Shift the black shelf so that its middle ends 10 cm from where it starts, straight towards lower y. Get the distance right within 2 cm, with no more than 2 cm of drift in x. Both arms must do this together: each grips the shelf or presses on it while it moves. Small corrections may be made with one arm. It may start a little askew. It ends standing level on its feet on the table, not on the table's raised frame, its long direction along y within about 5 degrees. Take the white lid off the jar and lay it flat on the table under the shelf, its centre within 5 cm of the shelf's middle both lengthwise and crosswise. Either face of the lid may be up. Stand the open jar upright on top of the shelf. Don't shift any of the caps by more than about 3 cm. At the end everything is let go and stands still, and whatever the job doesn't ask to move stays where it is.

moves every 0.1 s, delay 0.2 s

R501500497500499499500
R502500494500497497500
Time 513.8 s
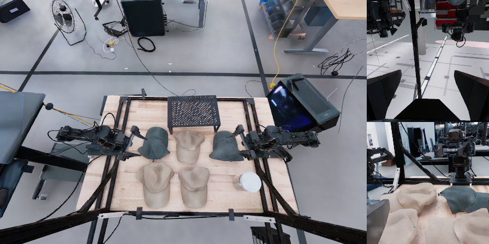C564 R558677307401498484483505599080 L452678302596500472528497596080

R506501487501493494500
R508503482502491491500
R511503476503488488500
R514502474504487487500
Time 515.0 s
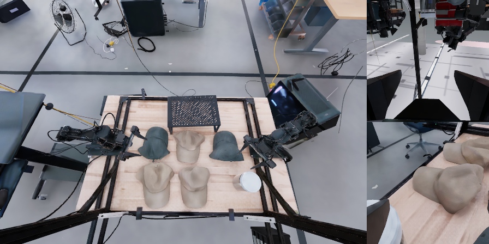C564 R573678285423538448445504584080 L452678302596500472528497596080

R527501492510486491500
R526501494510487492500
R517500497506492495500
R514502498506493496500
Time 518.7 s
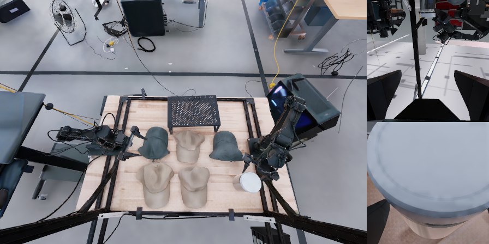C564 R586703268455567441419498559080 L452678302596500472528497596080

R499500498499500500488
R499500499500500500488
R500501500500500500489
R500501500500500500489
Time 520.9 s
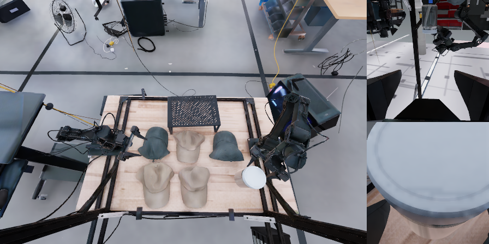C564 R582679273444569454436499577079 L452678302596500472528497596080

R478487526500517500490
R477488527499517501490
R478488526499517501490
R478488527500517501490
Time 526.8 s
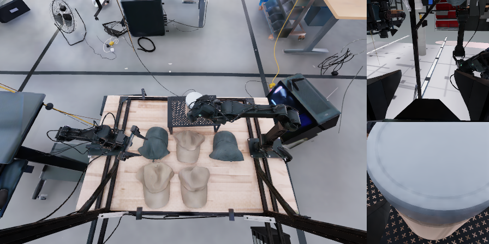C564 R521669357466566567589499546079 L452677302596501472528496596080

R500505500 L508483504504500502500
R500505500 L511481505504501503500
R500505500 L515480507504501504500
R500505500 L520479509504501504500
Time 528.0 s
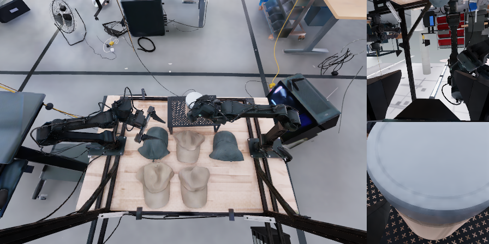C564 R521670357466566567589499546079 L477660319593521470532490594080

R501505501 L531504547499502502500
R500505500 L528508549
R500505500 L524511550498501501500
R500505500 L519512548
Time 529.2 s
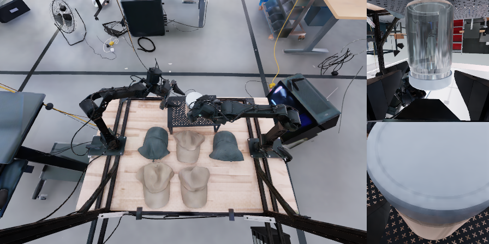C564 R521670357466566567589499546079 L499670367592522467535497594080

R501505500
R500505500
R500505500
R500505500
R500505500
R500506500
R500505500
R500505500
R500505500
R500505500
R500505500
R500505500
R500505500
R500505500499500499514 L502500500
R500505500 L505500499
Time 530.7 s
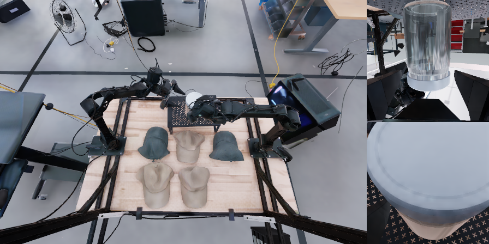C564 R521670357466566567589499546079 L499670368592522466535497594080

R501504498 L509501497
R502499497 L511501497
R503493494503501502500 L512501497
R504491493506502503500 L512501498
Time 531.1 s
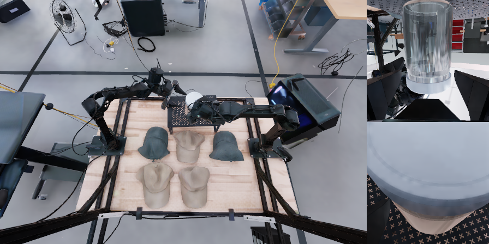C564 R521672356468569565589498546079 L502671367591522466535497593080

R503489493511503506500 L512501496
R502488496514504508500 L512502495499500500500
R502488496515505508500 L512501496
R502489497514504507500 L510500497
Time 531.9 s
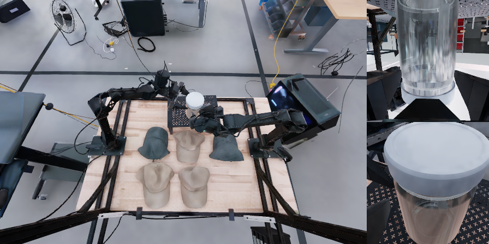C564 R523666352465543583592498539079 L510671364591522466535497594080

R501494498508502504500 L502501499
R501496499505501503500
R501495498504501503500 L501500500500500500488
R501494498506502504500 L501500500500500500488
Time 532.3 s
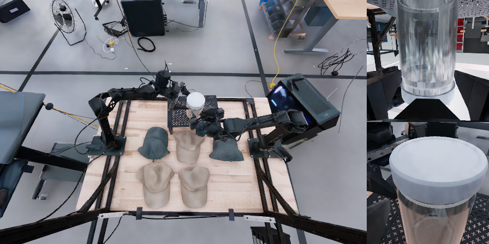C564 R523664351466532588593498537079 L511671364591522466535497594080

R500495499505502503500 L500501500499500500489
R500497500
hold
hold
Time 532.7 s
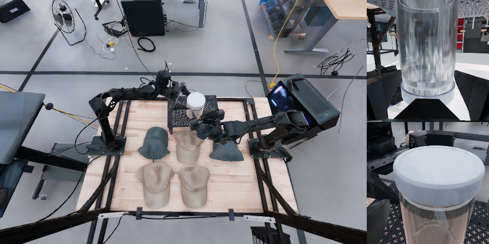C564 R523662350467525591594498535079 L512671364592522466535497594080

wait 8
R499499504
R499498508
R498498510
R497498509
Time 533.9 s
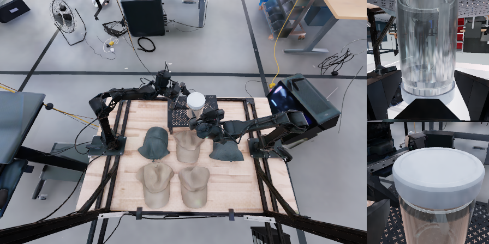C564 R523662351467525591594500534079 L512671364592522466535497594080

R498499508
R498500506
R498500505
R498500504
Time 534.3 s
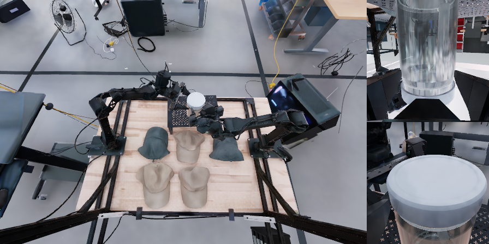C564 R522661355467525591594500534079 L511671364592522466535497594080

R498501504
R499501504
R499501503
R499501503
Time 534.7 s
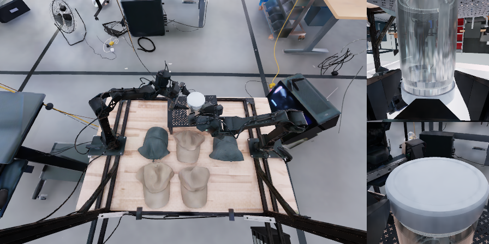C564 R522661356467525591594500534079 L511671364592522466535498594080

R499501502500500500491
R499501501499499500491
R499502501499499499492
R499501501500500499492
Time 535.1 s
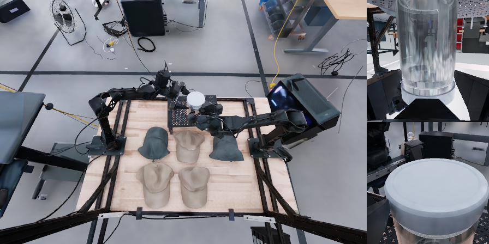C564 R521661357467525591594499534079 L511671365592522467534498594079

R500502501500500499492
R500502500 L501499498
L501500498
L501499498
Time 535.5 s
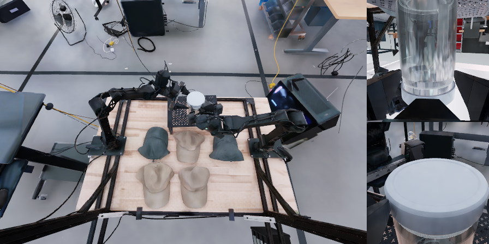C564 R521660357467525591594499535078 L511671365592522467534498594079

R499502500 L501500498
L501500498
L501499498
L501499498
hold
L501500498
L501500498
L501500498
hold
L501500498
R501503501500496500490 L501500498
R501505501500492500490 L501500498
R502505502500487500490
R502503502500483500504
R502504502500481499500 L500500497
R501505502500481498500 L501500496
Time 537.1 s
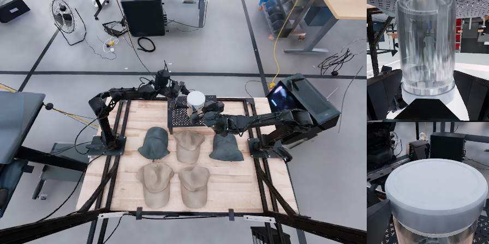C564 R523660358456524587589500545076 L511671366592522468533498594077

R501504501500481499500 L501500495
R501504501501481499500 L502500495
R501505502500482499500 L502500495
R501505502500482499500 L502499495
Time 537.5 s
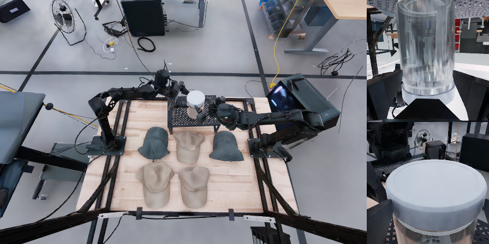C564 R524660360436524573576500566074 L511671366592522469532498595076

R500505501500481498500 L502499495
R500505501500481498500 L502499495
R500504502500481499500 L503499494
R500504501500481499500 L503499495
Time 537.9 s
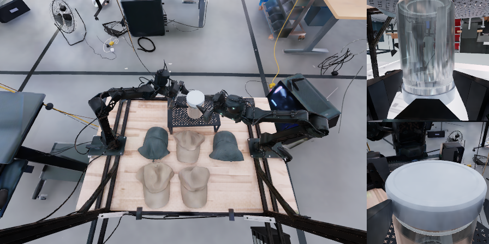C564 R524660362420524556557500582073 L510671366592522469533498594076

R500504502500482499500 L502499495
R500504502501482499500 L502498495
R500503502501481499500 L502499496
R500504502500481498500 L502499496
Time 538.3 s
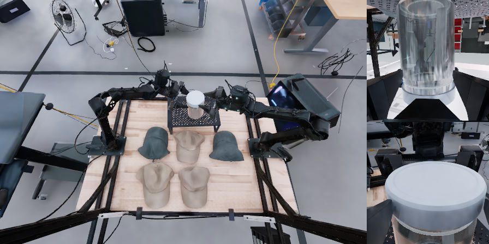C564 R524660363409523534535500594073 L511671366592522468533497594076

R499505501500481498500 L502499496
R499504501500482499500 L502499496
R499504502500482499500 L502499497
R498504502500482499500 L502499496
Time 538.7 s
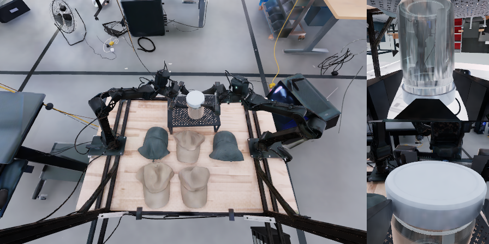C564 R524660365403524510510499599073 L511671366592522468534497594075

R498504502500482499500 L502499497
R498505502500482498500 L502499497
R498505500500489498500 L502498497
R497506501499489499500 L502499497
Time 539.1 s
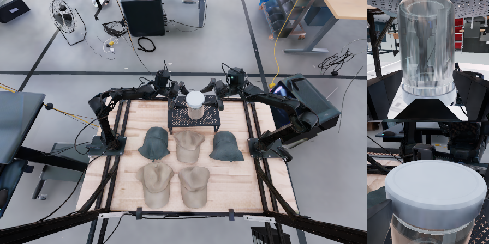C564 R523660366404524486485499599074 L511671365592522467535497594075

R497506503499486499500 L502498499
R498504501500489499500 L502498499
R498505501500491498500 L502499498
R497505502500489498500 L501498500
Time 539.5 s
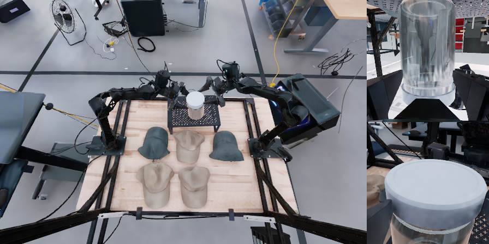C564 R523660367408524468467499594074 L511671364592522466535497594075

R497504503501492499500 L501498499
R498505500 L502498499
R498506500
R498504500 L502498499
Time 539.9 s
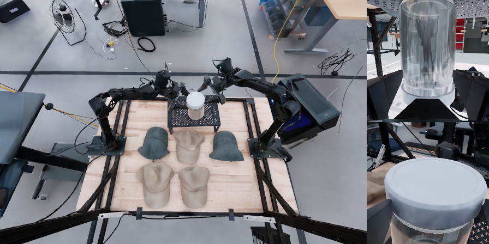C564 R522660367413524458456499590073 L511672364591522466536498593075

R498505500 L501498500
R498505500 L501498500
R498505500 L501498500
R498505500 L502498499
R498505501 L502499499
R498505501 L502499499
R498505500 L501498500
R498505500 L501498499
R498505501 L501498499
R498504500 L502499499
R501505501500501499514 L502499499
R503504503500501499507 L501498499
R507503505500501498505 L501498500
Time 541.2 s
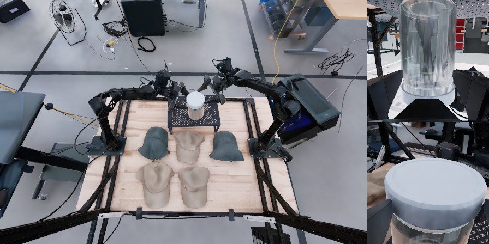C564 R522660367413524458456499590074 L511672364591522466536498593075

R510502506
R508501505
R506500502500503500500
R506500500500506500500
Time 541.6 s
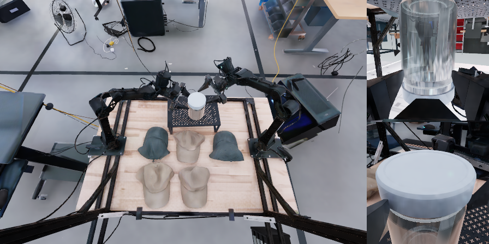C564 R525662369413527460458500591080 L512672364591522466535498594071

R505500500500505500500
R502500498500506500500
R501500496500509500500
R502500496499511500500
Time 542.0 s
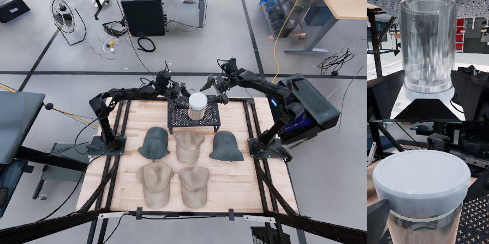C564 R527662369410527465464499593080 L512672364591522466535498594069

R502500497499509500500
R501500496500508500500
R501500496500509500500
R501501498500506500500
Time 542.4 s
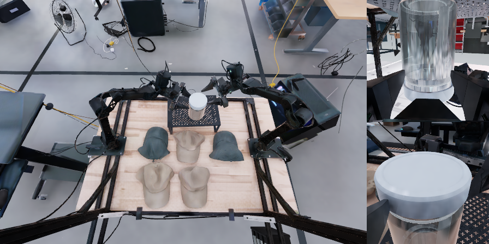C564 R528661368406526477476500597080 L512671364591522466535498594069

hold
hold
hold
hold
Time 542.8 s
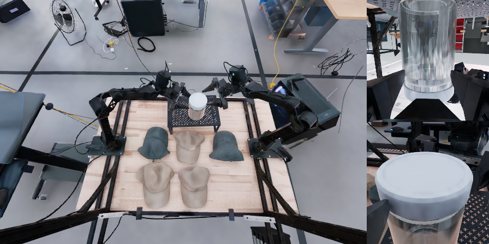C564 R528661367405526483482499598080 L512671364591522466535498594069

R499500496
R499500494
R497499492
R496499493
R496498495
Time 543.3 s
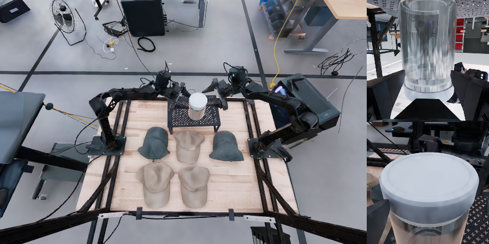C564 R528661366405526483482499598080 L512671364591522466535498594069

R498499498
R497500499
R496500499
R495499499
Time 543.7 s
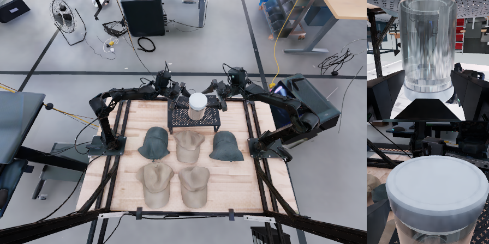C564 R527661364405526483482499598080 L512671364591522466535498594069

R497500500
R497499500
R497500500
R497500500500500500490
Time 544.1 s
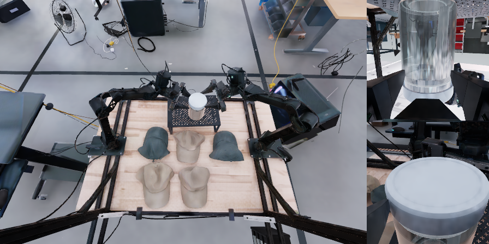C564 R525661363405526483482499598080 L512671364591522466535498594069

R498500500499500500490
R499500499499500500491
R500501500500501500492
R500501500500500500492
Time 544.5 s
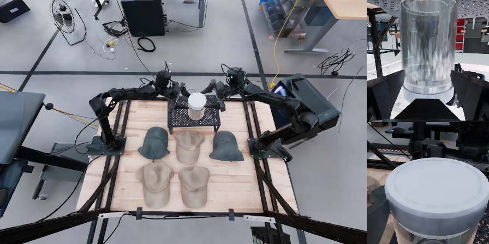C564 R525661364405526483482499598079 L511671364591522466536498593069

hold
hold
hold
hold
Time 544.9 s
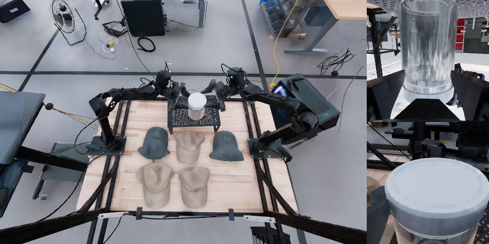C564 R525661364405526483482500598079 L511671364591522466536498593069

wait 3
L500500500501500500511
L500500500501500500511
L500501499500500500508
hold
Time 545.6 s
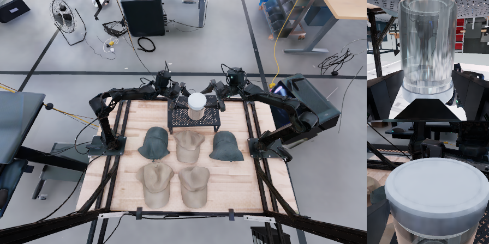C564 R525661363405526483482499598079 L511671364591522466535498594075

hold
hold
R502500501 L498500502
R504499501 L496499502
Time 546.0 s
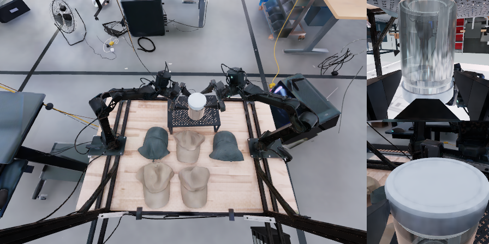C564 R525661363405526483482499598079 L512672364592522466535497594079

R503498501 L492499503
R501496500 L489499504
R500492500501500500489 L488498505
R500491500 L488499504
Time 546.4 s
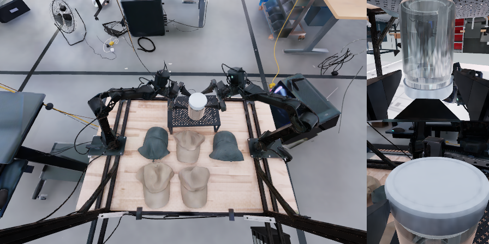C564 R525661364405526483482501598079 L509671365592522466535498594079

R500487500 L488499504
R500486500 L488498504
R500484500 L492498502
R500486501 L495499501
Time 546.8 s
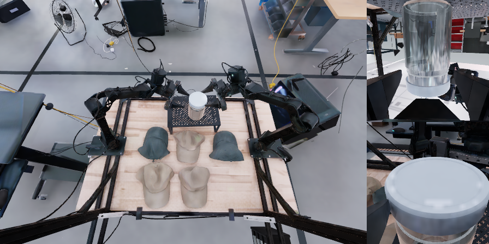C564 R525658364405527482482501598079 L505670367592522466535498594079

R501488501 L497500501
R501490500 L498501501
R500492500 L498500500
R500494501
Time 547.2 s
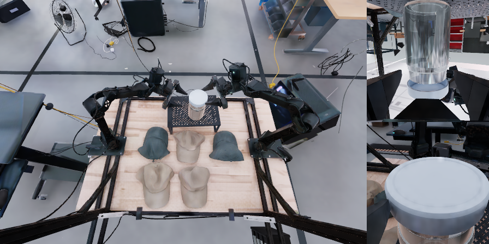C564 R525654363405527482482501598079 L502670367592522466535498594079

R500494500
R500494500
R500492501
R501492501
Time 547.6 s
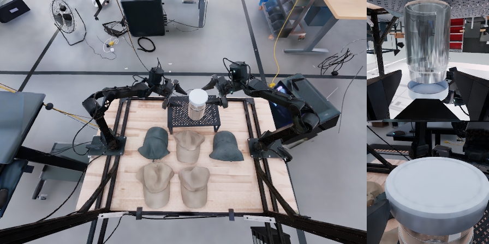C564 R525652363405527482482500598079 L502670367592522466535498594079

R500495501
R500496500
R500497500
R500497500
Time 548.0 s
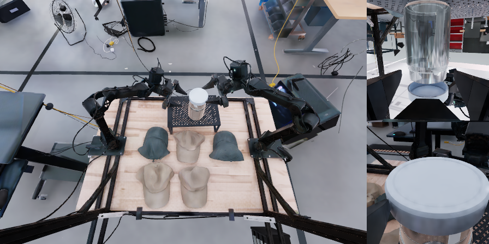C564 R525651363405527482482500598079 L502670367592522466535498594079

R500497500
R500498501
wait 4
R505500501
R509499502500501500490
R518501504500503500490
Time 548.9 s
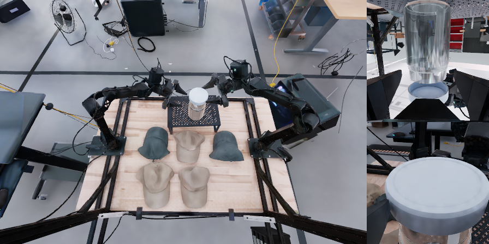C564 R526650364405526483482500598079 L502670367592522466535498594079

R525502505500503500490
R532502507499503500490
R535502507499503499490
R535503507500503499490
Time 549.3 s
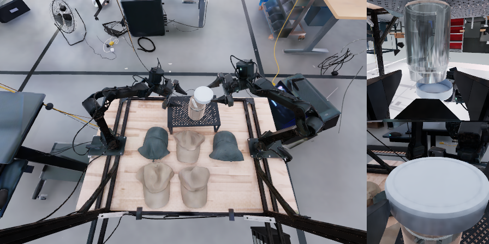C564 R534650365404526486485499599079 L502670367592522466535498594079

R535504507500503500490
R532510506500503500490
R530515506
R526521505500502500490
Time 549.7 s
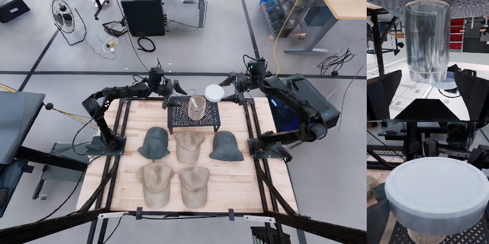C564 R548651368404526490490500600079 L502670367592522466535498594079

R525525504
R524529504499502499490
R525528504499502500490
R524528505499502500490
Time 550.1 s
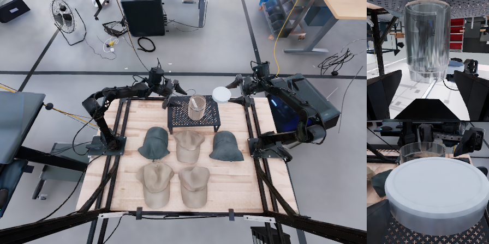C564 R559659370404527493493499600079 L502670367592522466535498594079

R524528505500502500490
R524528505
R524528504499502500490
R524527504
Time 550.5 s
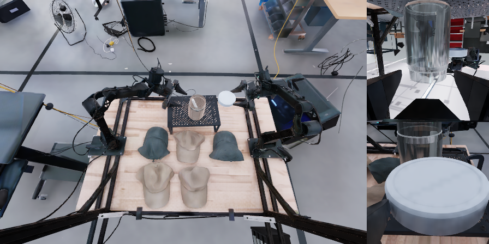C564 R569670372404527495495499600079 L502670367592522466535498594079

R524527504500502500490
R518529503
R514531503500502500490
R505534501
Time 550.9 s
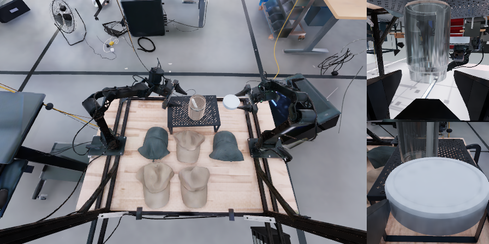C564 R578681373404527497496499600079 L502670367592522466535498594079

R500535500
R495536500
R495536500
R490533499
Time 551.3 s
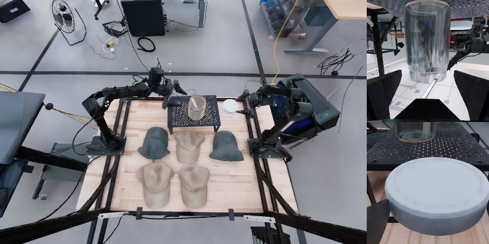C564 R580694374404527498498498600078 L502670367592522466535498594079

R486530499
R478523498
R473518499
R468513499
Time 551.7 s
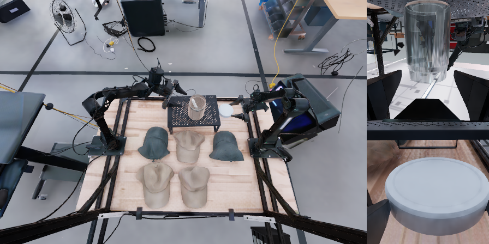C564 R575707374404527498498499600078 L502670367592522466535498594079

R466512498
R466513498
R467514498
R469516498
